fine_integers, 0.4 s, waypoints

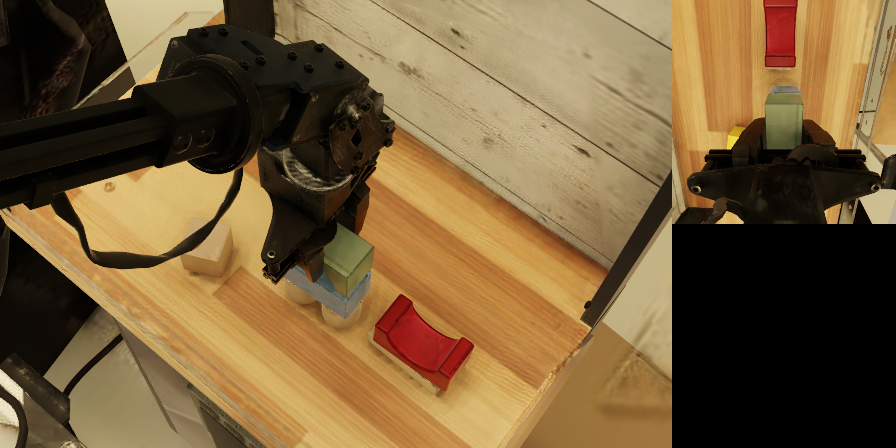R 265 -14 88, -1 0 -100, -100 -4 1, 28. Camera 66 -189 615, 36 30 -89, 64 -77 0
26530,-1401,8802,22621,-21676,-151,2821

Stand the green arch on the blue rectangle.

26561,-1400,8513,22624,-21676,-121,3995
